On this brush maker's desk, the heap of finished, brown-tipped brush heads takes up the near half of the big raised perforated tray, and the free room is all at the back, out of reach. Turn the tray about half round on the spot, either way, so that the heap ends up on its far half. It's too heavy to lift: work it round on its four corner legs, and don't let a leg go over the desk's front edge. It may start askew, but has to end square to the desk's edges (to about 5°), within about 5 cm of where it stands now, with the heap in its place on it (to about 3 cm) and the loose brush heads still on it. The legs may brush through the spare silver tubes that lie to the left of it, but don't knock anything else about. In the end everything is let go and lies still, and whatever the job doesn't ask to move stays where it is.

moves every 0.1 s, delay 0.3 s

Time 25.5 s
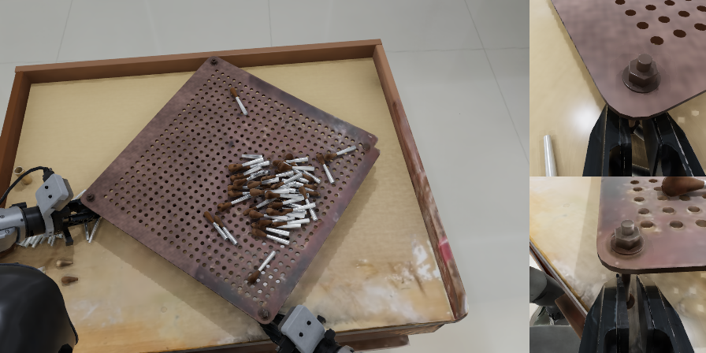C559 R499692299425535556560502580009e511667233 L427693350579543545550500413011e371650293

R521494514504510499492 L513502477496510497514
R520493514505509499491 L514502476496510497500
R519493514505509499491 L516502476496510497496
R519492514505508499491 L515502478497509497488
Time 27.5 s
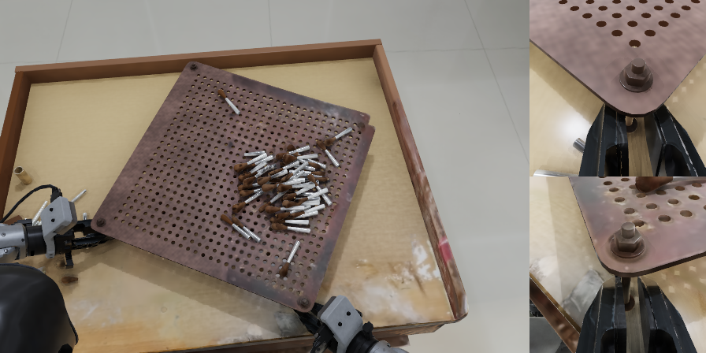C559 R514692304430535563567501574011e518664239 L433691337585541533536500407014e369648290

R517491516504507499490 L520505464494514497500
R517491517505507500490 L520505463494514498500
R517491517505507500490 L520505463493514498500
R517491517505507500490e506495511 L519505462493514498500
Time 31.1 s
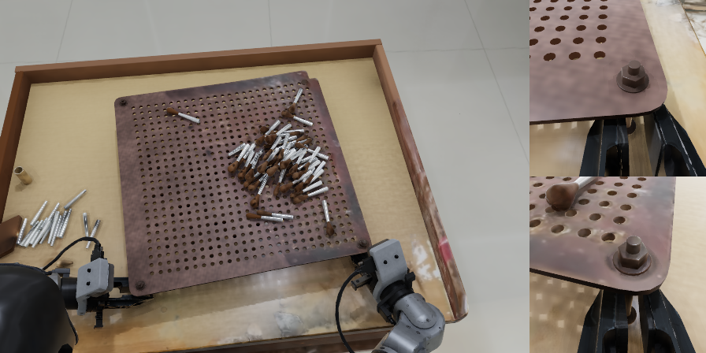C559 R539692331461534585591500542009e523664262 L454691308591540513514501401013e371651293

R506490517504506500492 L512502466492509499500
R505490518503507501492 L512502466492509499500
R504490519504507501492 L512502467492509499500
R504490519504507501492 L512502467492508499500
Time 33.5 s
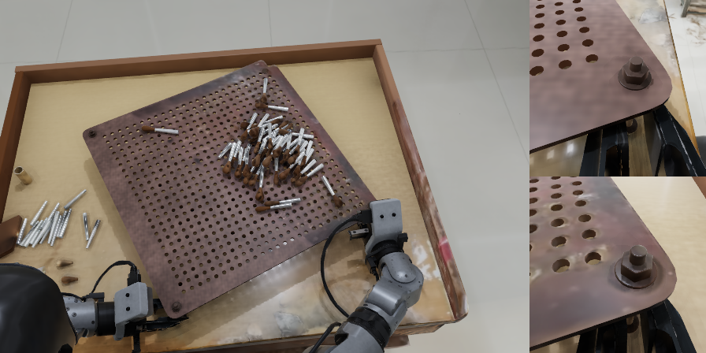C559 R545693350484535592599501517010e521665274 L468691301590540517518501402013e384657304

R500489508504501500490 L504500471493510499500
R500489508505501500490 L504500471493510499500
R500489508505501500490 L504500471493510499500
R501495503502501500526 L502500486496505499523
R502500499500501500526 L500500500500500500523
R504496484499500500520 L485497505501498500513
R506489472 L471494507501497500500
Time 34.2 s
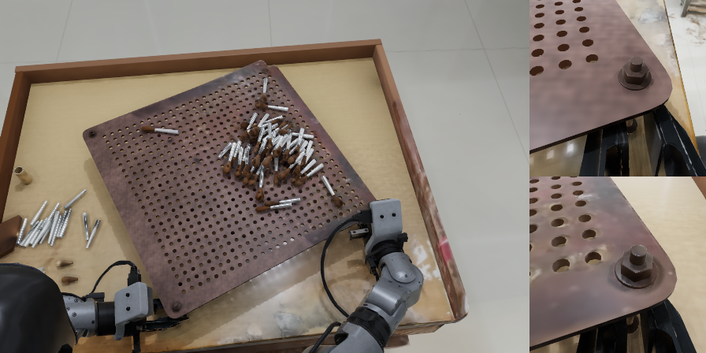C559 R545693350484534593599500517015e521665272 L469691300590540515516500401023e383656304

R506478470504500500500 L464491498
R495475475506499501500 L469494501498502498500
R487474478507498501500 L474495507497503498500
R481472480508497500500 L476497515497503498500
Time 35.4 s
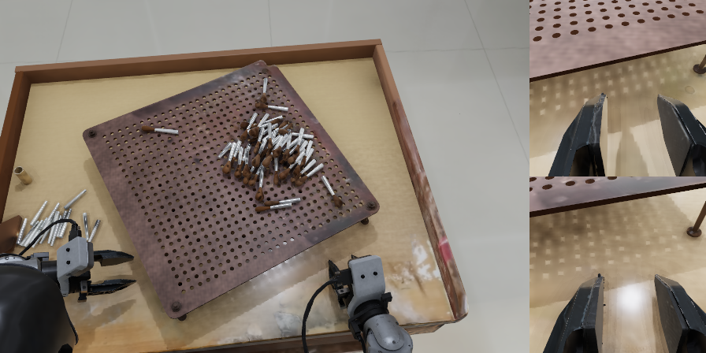C559 R531693323475539589597503526035e521659243 L445687319589539523524502403036e368646288

R483484493505497498500e493500486 L486500519497497498500
R483485494505495498500e493501488 L487500520498495498500
R480489489504494497500 L485500523497493498500
R473490484503491498500 L480499531498490498500
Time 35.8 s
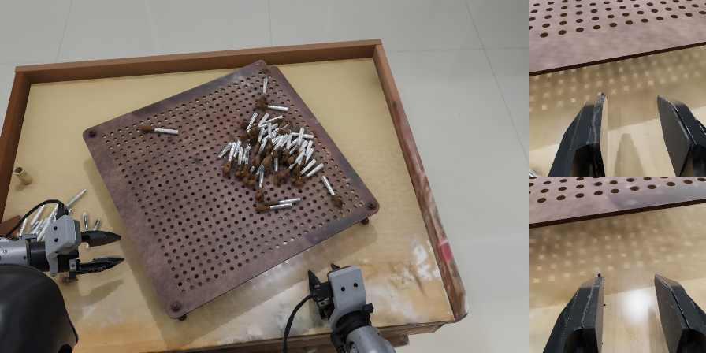C559 R522690319469537588595504532035e519657237 L438687328588539528529502404036e368645288

R469489483504489498500 L480499532497487498500
R468489484504486498500 L481498531498485497500
R473490486504488497500 L485499526498486498500
R473492486503486498500 L484500527498484498500
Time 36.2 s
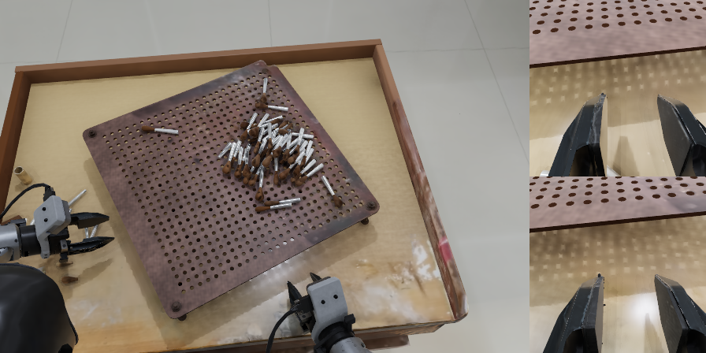C559 R513689313461536585591504540035e516656232 L432686338585538536539501408036e368646288

R470494484503483498500 L484502528498482498500
R480495489502488498500 L489501519498487498500
R480496489502487498500 L489501519498486498500
R477497487502485499500 L487502522497483499500
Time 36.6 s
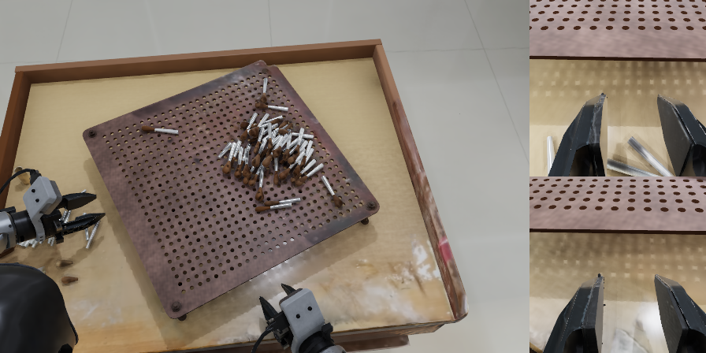C559 R499687307444535576581502558035e514654229 L425685350576537554558501419036e369646289

R470497484502481499500 L484501529498479498500
R470497484501483499500 L484500528498481498500
R478497488501487499500 L488500521499486498500
R483497491501492499500e497502497 L490501518498491499500
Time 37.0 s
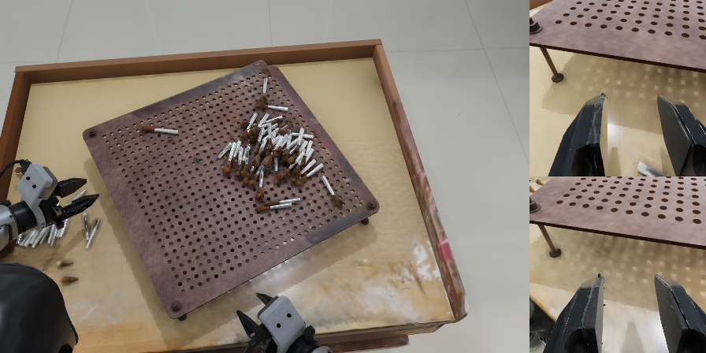C559 R490686302431534564569502573035e514653228 L420685358563536568573500432036e369646291

R486497493502495499500e496502495 L492500516499494499500
R487498494501497499500 L492500515499495499500
R489498495 L494500512499497499500
R492499497501499499500 L497500510498498499500
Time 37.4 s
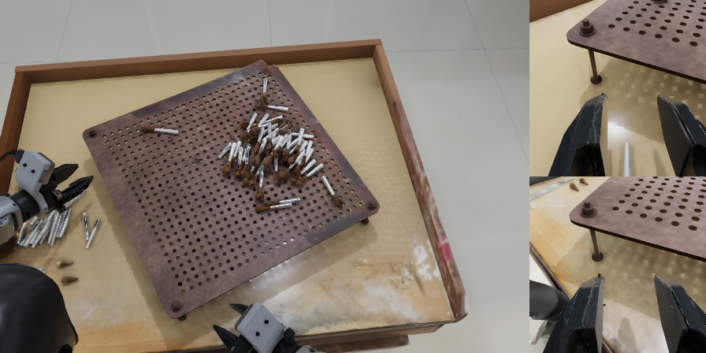C559 R481685297423534554558501581035e514653228 L416685366553536577582500443036e371647293

R494499498 L498501507
R496499499 L499501506498499499500
R496499499501500499500 L499501505
R497499499 L500501505499499498500
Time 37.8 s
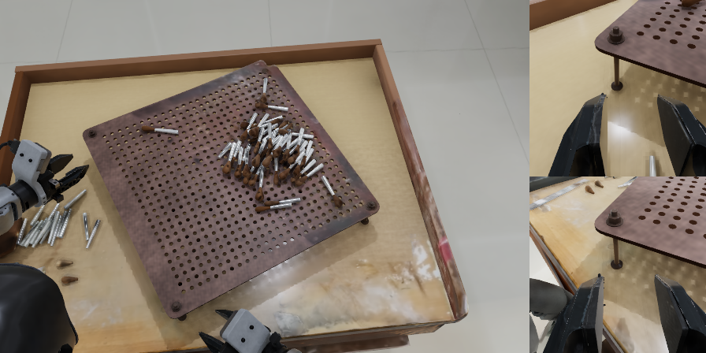C559 R477685295421534551555501584035e513653227 L414684370549536579585500447036e372647295

R497500499501500499500 L499501505
R498500500 L501501503
L502502501
R502500502e502496502 L503502499
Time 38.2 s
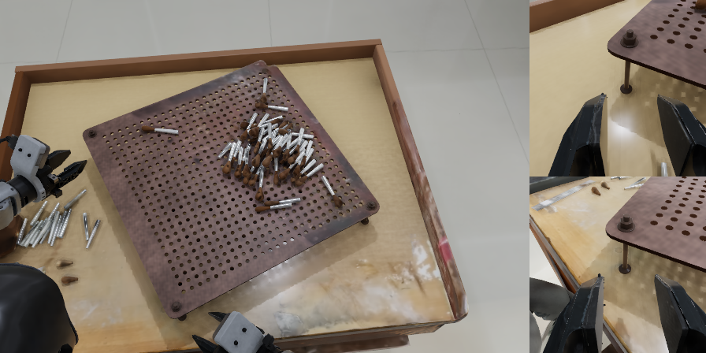C559 R475684294420534550554501584035e512652227 L412684372548536580586500449036e373648296

R503500502e502496502 L504502499
R503500502 L503502498
R503500503 L503502498
R502500502 L502502498
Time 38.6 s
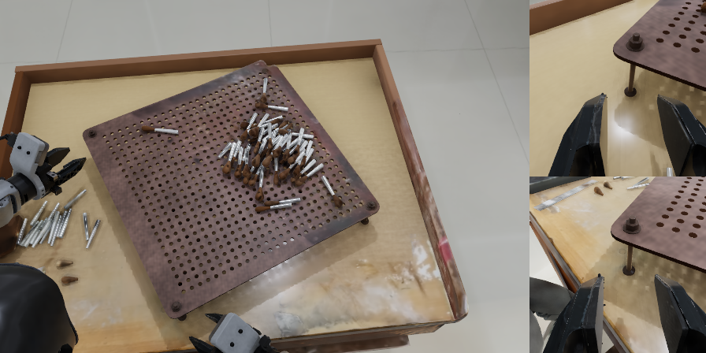C559 R474684294420534549553500585035e512652227 L412684373548536580586500449036e373648296

L501502499
L502502499
hold
hold
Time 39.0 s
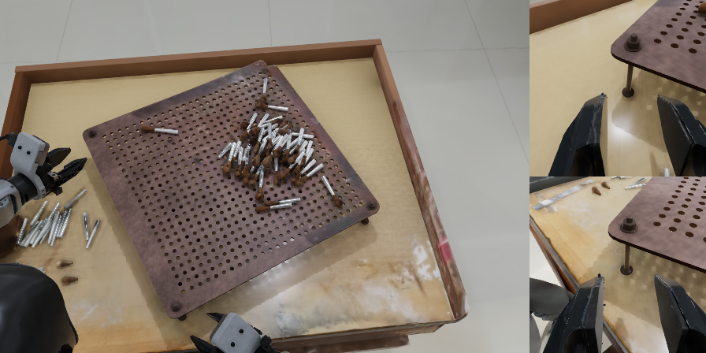C559 R475684294421534551554500584035e513651227 L412684373549536580586499448036e374648296

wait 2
R492508505 L506509510499499501500
R485516510500499500500 L511518519497499502500
R482521509 L510520522497499503500
R483518506 L503516521498498503500
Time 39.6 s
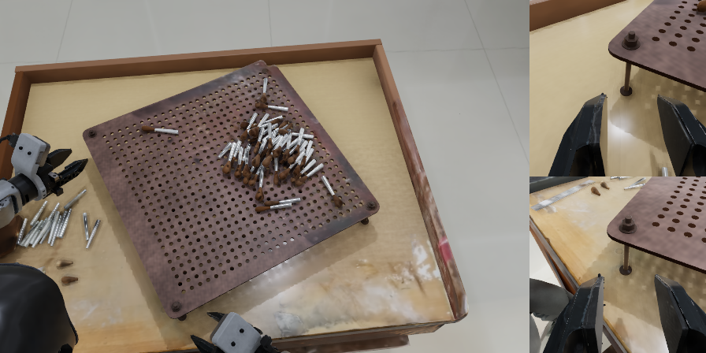C559 R474684295421534551554499584035e513652227 L413685373549536579585499448036e374649297

R485515505497500500500 L502512519499498502500
R485511505 L503510517
R486508503 L500507515499498502500
R489506502 L499504511
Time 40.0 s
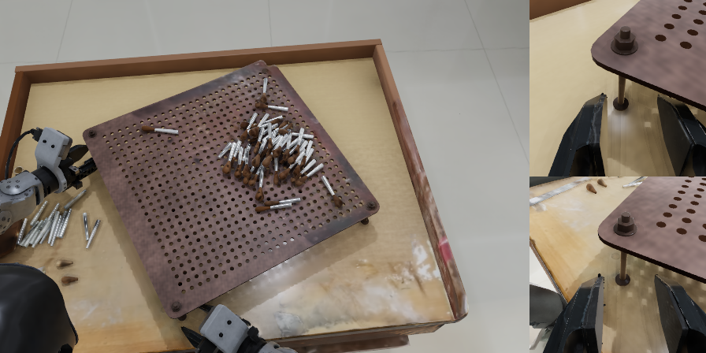C559 R469690299421533551554499584035e515659232 L420691380549539578585498447036e382653304

R490503501e504502508 L499502509
R491501501e505500508 L499499509
R491500501 L500498509
R491499502 L500497509
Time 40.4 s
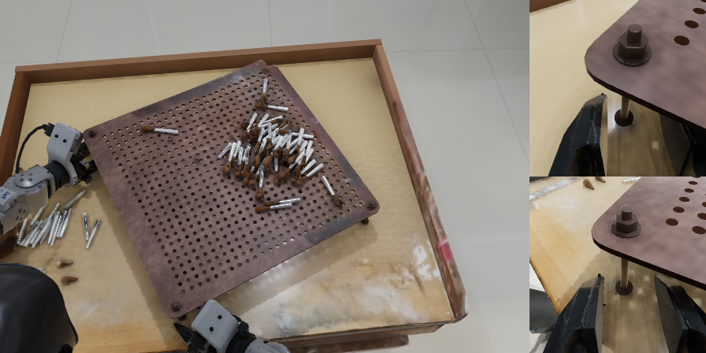C559 R466692301421534551554500584035e515662234 L421693384548541578586498448036e387655307

R491499501 L501497508
R492499501 L501497508
R494499500500498500476 L500495506501500501464
R495499499500498500476 L501494504501501501464
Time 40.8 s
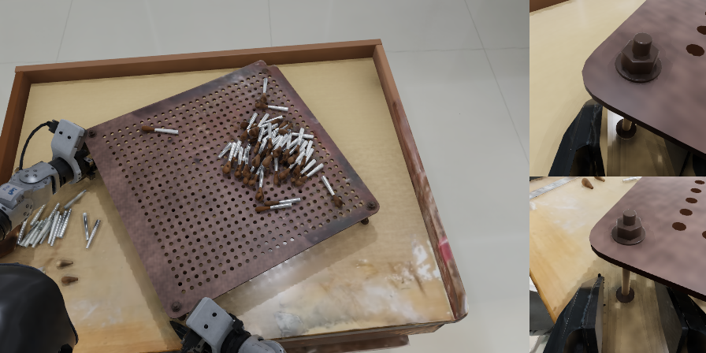C559 R464693302421534551555500584035e517662236 L422694386547542578586498449036e390656308

R496499498500498500486 L501495502501501501479
R496498498 L501496502501501501490
R497498499 L501496502501500501490
R497498499 L501496502501500501490
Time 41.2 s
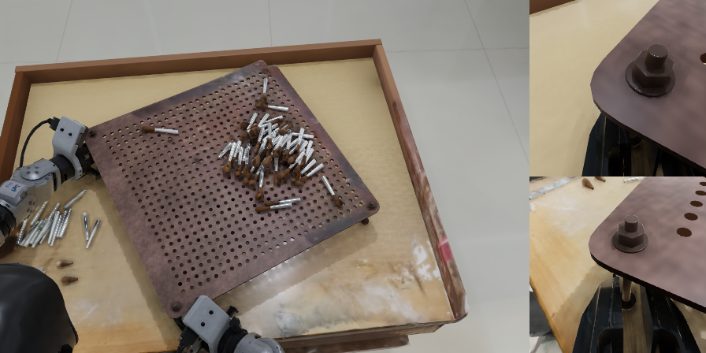C559 R463693302421535551554500584012e517663237 L422694387547542578586499449011e392657309

R498499499 L501496502
R498499499 L501496502
L501496502
L501496502
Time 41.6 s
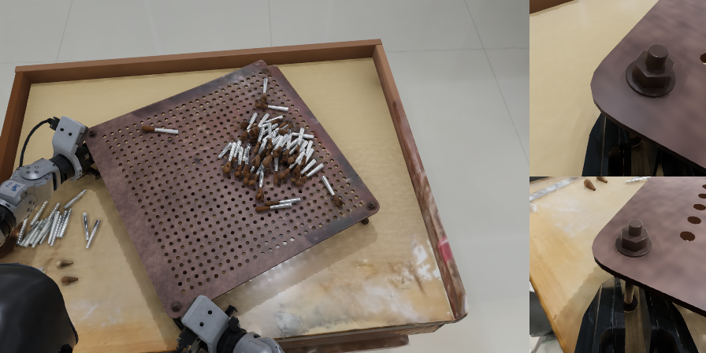C559 R463693302421535550554500584012e517663237 L422694388547542578586498449011e392657309

L501496502
L501496501
L501496501
L501496502
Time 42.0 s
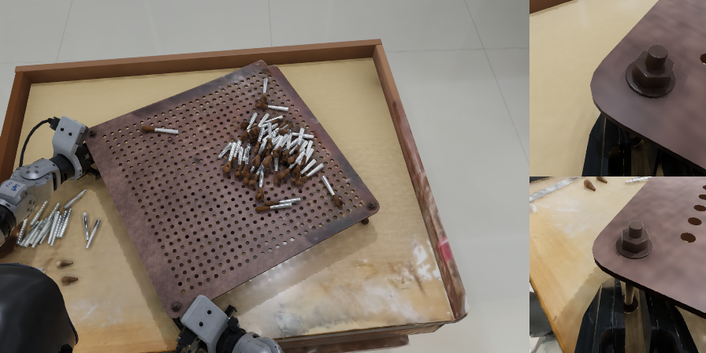C559 R463693302421535550554500584012e517663237 L422694388547542578586499449011e392657309

L501496502
L501496502
L501496501
L501496501
R501500501 L500497501
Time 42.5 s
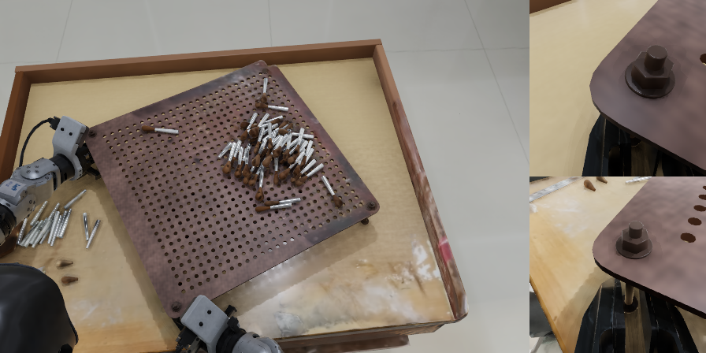C559 R463693302421535550554500584012e517663237 L422694388547542578586499449011e392656309

R502500502500501500500 L499498500
R506500504501502500500 L497500498500500500490
R509501507501503499500 L494502497499499501490
R514501512502505499500 L491506495498498501490
R518503515502507497500 L488509493498498502490
R523503515502508497500 L487509489497499502490
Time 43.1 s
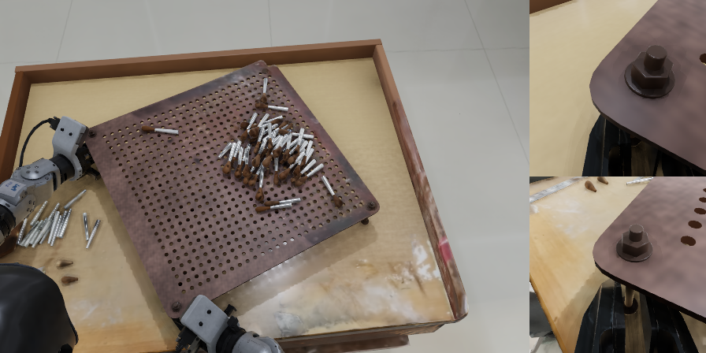C559 R463692302420534550553500585012e517663238 L422694387547542578586499449011e392656309

R527502516502509497500 L486510486497500502490
R531501515502510498500 L487510481497502502490
R532501514502510498500 L489509479498503502490
R533500513503510498500 L492509478498505501491
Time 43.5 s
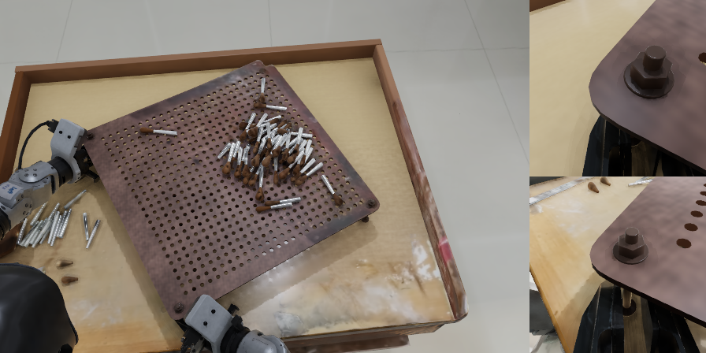C559 R465692302419533548551501586013e517662237 L420694385546543577586500449011e388655307

R533500512503510498500 L495509478498507501491e482503487
R532500511503509498500 L497509477497509501491
R532500511502509498500e501494498 L497508476497509501491
R533500512502509498500 L498508476497510501492
